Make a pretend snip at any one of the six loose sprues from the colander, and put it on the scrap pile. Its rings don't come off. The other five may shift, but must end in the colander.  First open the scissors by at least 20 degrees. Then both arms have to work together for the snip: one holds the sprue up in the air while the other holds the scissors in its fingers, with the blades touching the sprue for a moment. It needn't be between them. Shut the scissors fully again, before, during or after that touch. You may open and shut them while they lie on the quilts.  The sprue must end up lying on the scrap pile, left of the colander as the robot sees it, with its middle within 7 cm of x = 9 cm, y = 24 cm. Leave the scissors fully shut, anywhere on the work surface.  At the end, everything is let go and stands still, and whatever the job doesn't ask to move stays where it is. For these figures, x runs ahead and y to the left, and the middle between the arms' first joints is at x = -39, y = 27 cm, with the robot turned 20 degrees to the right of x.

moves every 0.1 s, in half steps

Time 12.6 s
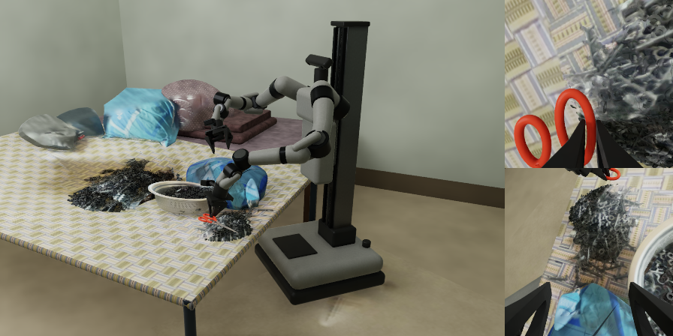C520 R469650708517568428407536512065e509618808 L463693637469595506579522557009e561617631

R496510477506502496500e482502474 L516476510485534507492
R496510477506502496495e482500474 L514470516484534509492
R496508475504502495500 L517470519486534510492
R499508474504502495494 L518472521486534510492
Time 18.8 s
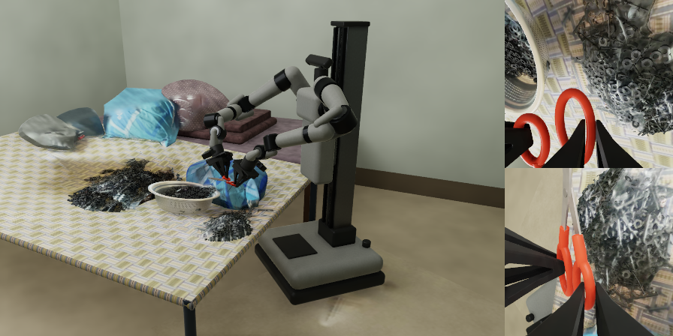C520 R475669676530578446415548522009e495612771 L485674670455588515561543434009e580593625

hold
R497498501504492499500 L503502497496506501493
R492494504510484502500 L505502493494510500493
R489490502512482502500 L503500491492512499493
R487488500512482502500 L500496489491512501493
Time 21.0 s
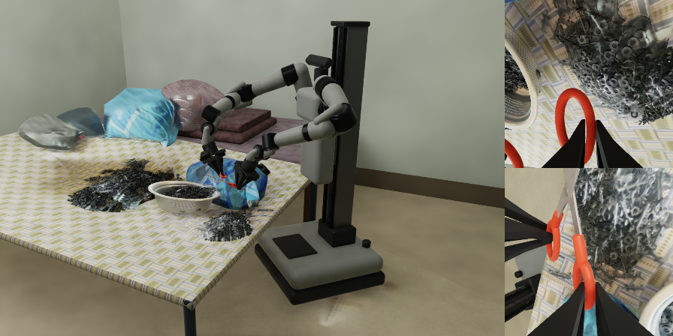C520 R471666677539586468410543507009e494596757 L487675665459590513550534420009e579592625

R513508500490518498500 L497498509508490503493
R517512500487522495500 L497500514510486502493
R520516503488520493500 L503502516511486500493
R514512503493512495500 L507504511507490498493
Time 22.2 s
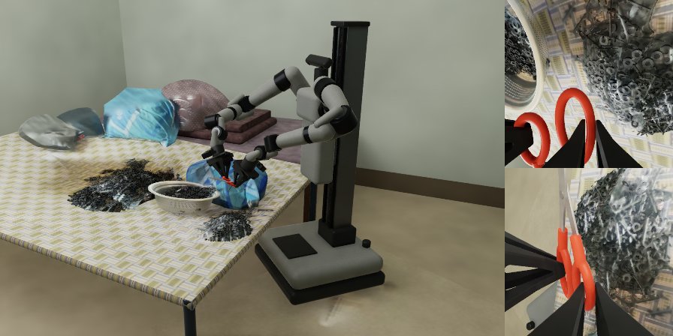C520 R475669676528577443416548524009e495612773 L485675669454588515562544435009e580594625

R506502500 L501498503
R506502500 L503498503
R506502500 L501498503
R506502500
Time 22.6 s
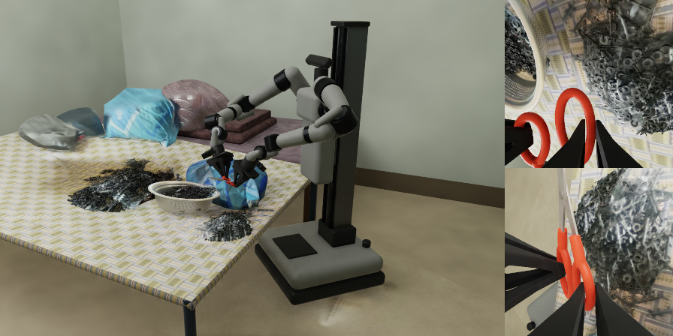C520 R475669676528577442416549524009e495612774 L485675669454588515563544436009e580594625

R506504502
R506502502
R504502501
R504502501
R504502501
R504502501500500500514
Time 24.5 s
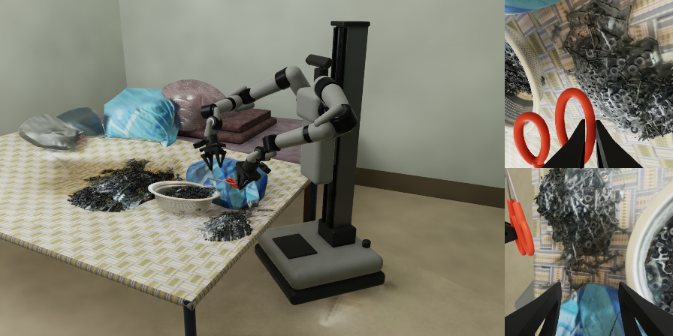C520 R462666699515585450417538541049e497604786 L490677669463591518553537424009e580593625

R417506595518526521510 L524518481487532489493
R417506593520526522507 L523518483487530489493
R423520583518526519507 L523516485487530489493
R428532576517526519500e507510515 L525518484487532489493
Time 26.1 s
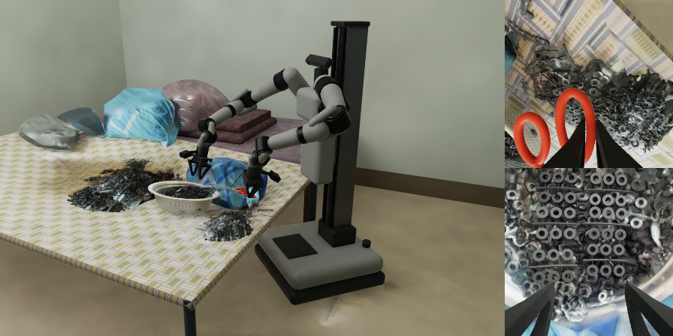C520 R438688729478595478434502575059e499609791 L499684663483597515523519404008e575593626

R487490500
R487490500
R489492500
R491494501
R495498502
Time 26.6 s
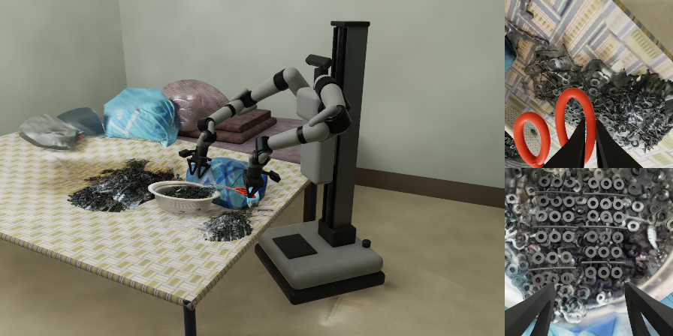C520 R437687729477595478434501575059e499609791 L499684663483597515523519404008e575593626

R497498501
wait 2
R495526509
R489548517498500499500
R496550516
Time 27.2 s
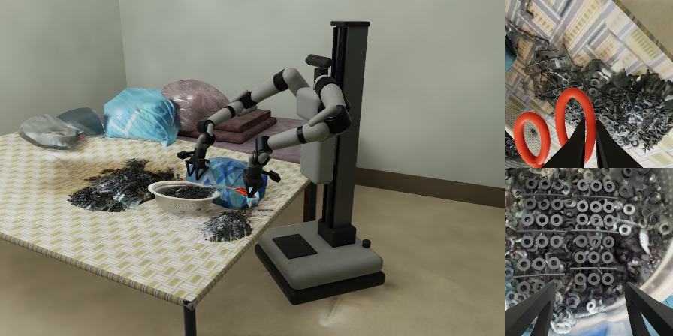C520 R434691731475594478434500575059e499610790 L499684663483597515523519404008e575593626

R505546510
R503538503496498499500
R503536503
R504532508
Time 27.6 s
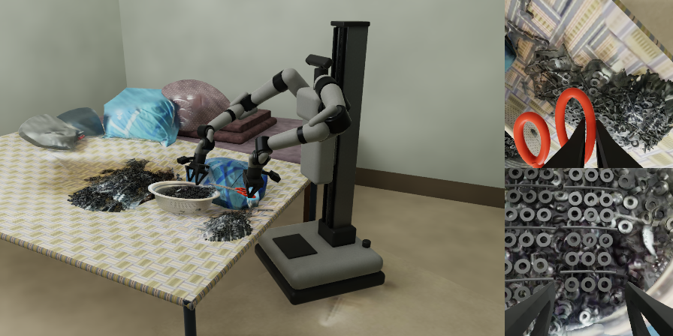C520 R433697733475594477434501575059e499613790 L499684663483597515523519404008e575593626

R505520504
R507518498
R505520498
R507524498
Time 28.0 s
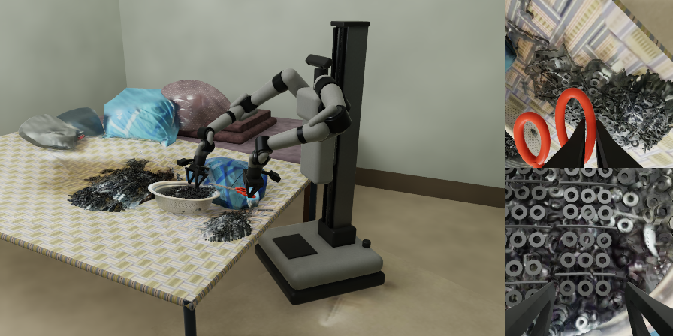C520 R433700733475594477434501575059e499614789 L499684663483597515523519404008e575593626

R507522498
R507522498
R507518498
R507512498
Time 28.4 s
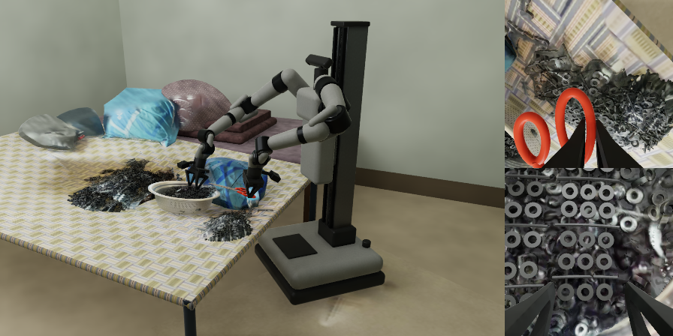C520 R433702733475594477434501575059e500615789 L499684663483597515523519404008e575593626

R505506498
R504506499
R504506499
R504506499
R504506499
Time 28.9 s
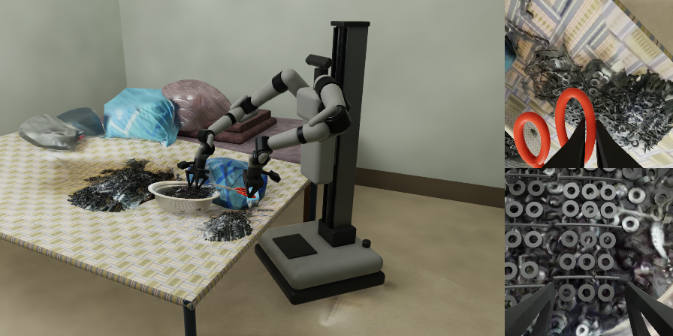C520 R433703733475594476434502575059e500616788 L499684663483597515523519404008e575593626

R504504499
hold
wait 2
R501506498
R501512498
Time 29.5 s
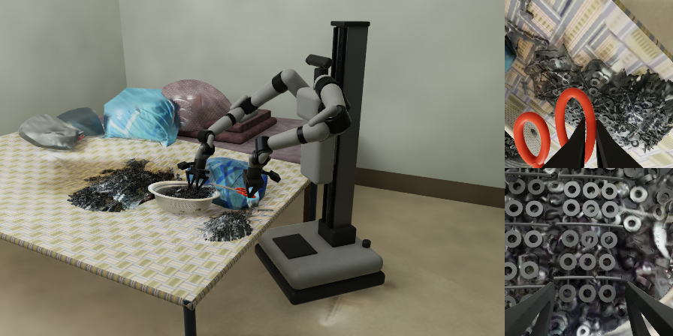C520 R434704733475594476434502575059e500616788 L499684663483597515523519404008e575593626

R503512499
R503510499
R502510501
R502508501
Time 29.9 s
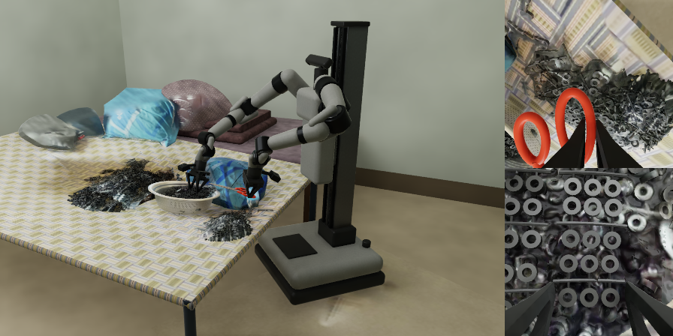C520 R434706733476594476434502575059e500617788 L499684663483597515523519404008e575593626

R501506503
hold
hold
hold
hold
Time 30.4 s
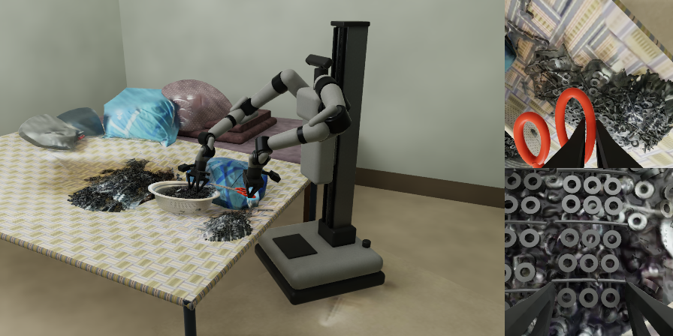C520 R434706733476594476434502575059e500617788 L499684663483597515523519404008e575593626

R502502501500500500482
R503502499500500500482
R502500501500500500490
R502500501500500500491
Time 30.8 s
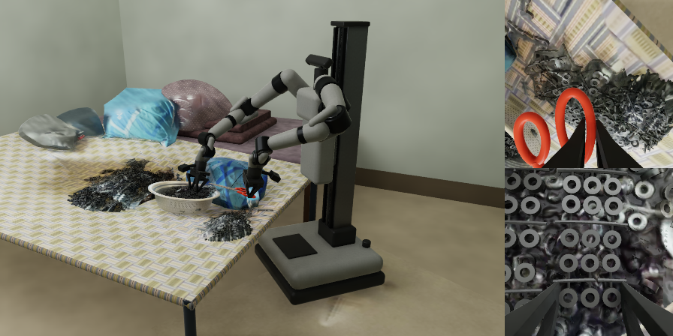C520 R434706733476594476434502575051e500617788 L499684663483597515523519404008e575593626

R502500501500500500491
R501502503500500500491
R500486500
R497470497
R495458496
R490450498
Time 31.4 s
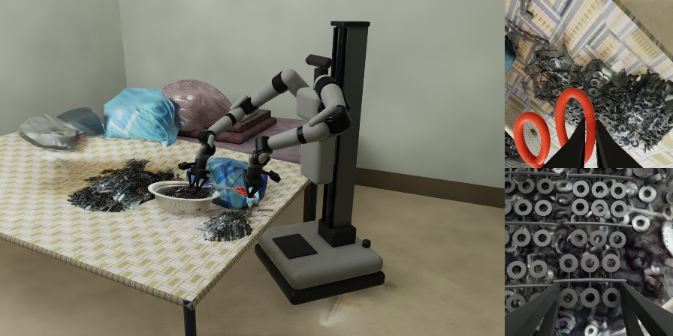C520 R435702731477594475433503575051e500615789 L499684663483597515523519404008e575593626

R499442491497488501490
R507434481495474502490
R511422474494464506490
R511418474494462506490
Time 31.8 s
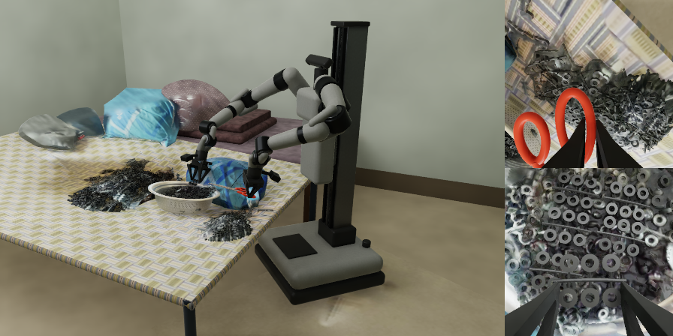C520 R438690726482593467420505560051e500608792 L499684663483597515523519404008e575593626

R515420465494464506490
R516424455494464506490
R523438442492462505490
R523452442492462505490
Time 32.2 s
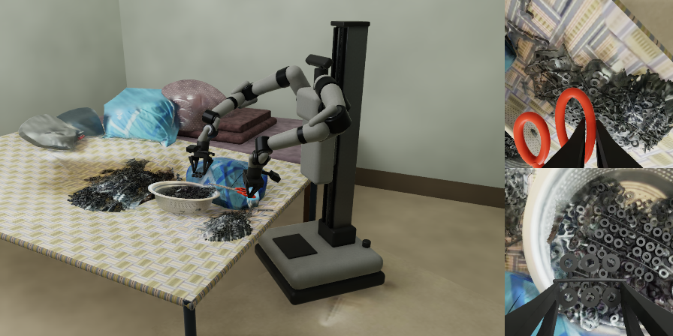C520 R443678716489590458407506536051e500600793 L499684663483597515523519404008e575593626

R524466441492462505490
R526474435492464504490
R522480446495474502490e494506487
R522482444494476504490e493510485
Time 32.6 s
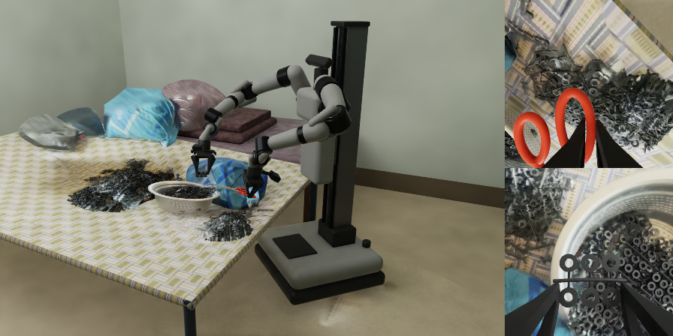C520 R448674706497588453401504515051e499599790 L499684663483597515523519404008e575593626

R524484439494474504490
R526488441493474502490
R527486437493472502490
R521482437494472504490
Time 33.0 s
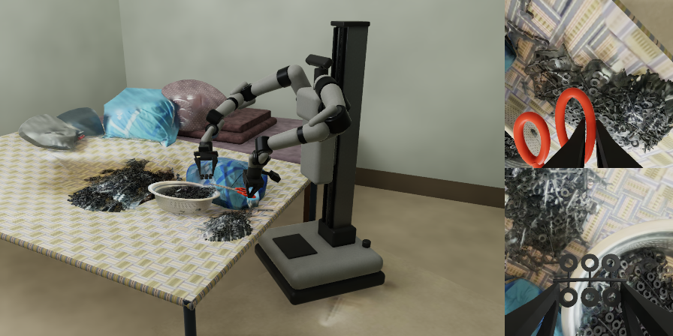C520 R454673694505586449400504496051e497600786 L499684663483597515523519404008e575593626

R520484444495476502490
R524484441495474502490
R520486444496474505490
R520486445494476504490
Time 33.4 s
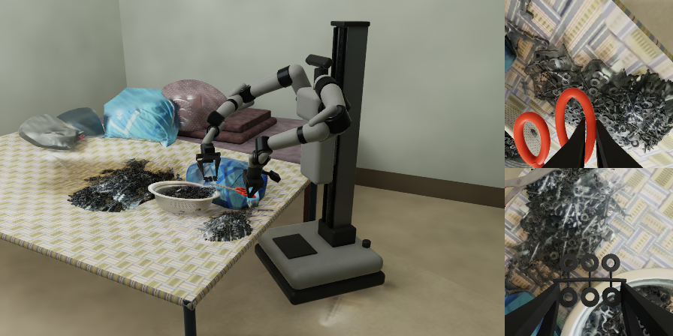C520 R459671683513584448403502478051e496601780 L499684663483597515523519404008e575593626

R510488465497486503490
R504492476499490502490
R506492477499488502490
R508490471497488503490
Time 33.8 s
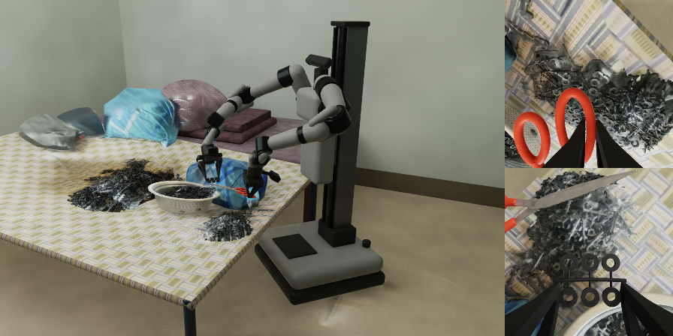C520 R461670678517583448405500469051e495601776 L499684663483597515523519404008e575593626

R508490473497490503490
R504492482499492502490
R503494486499492502490
R501492485499492502490e499508491
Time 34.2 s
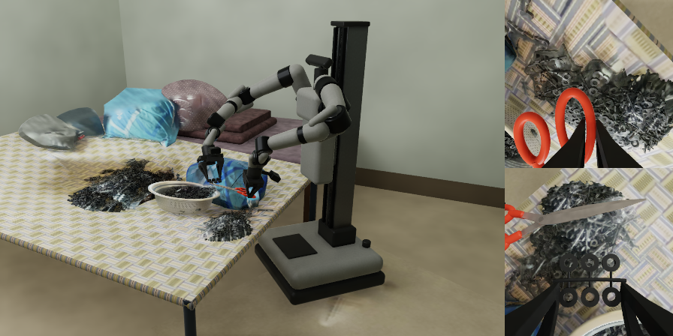C520 R463670674520583448407499464051e495602774 L499684663483597515523519404008e575593626

R502492484499494502490
R504492482497494501490
R504496489
R498496495
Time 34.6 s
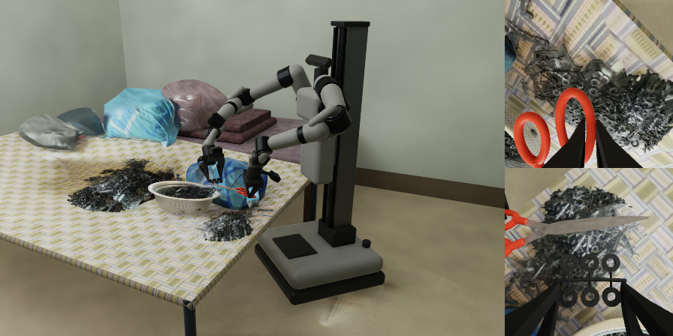C520 R464669672521583448408498460051e495603773 L499684663483597515523519404008e575594626

R496498499
R496496499
R496496499
R496496499
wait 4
L496498511
L491498518
L490496522
L495496515
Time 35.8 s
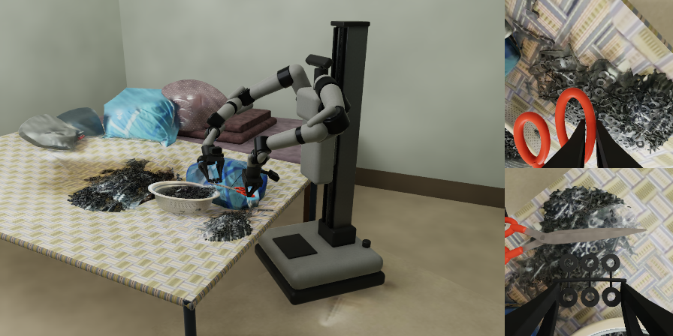C520 R464669672521583448408498460051e495603773 L498684665483597515523519404008e574594626

L496496511
L493496512
L492496516
L493494514
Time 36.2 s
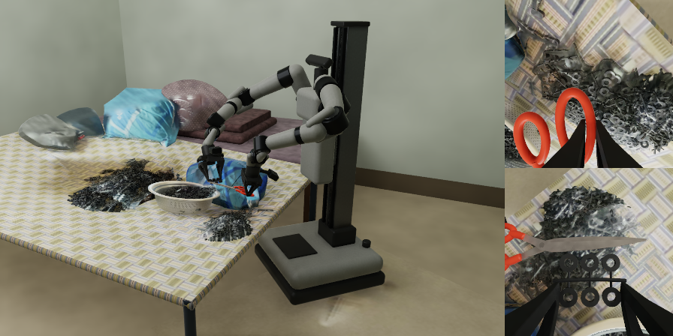C520 R464669672521583448408498460051e495603773 L497684667483597515523519404008e573595626

L495494513
L493494512
L496496511
L497496509
